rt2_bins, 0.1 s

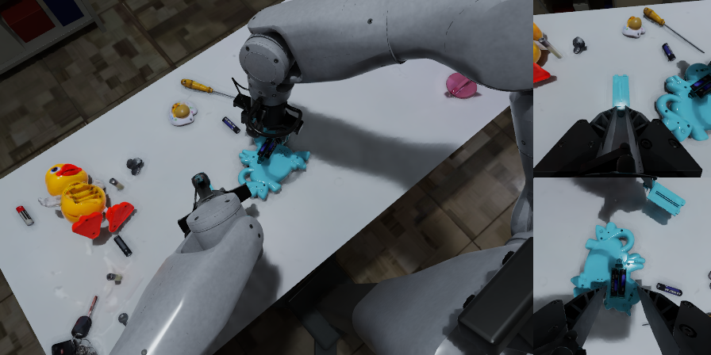R 444 -46 67, -7 16 -99, 93 37 0, 45. L 416 128 50, 48 -9 -87, -18 -98 0, 13. Camera 211 157 747, 23 -20 -95, -66 -75 0

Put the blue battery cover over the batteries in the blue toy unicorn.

0 128 128 128 128 128 128 114 128 128 132 128 128 128 249
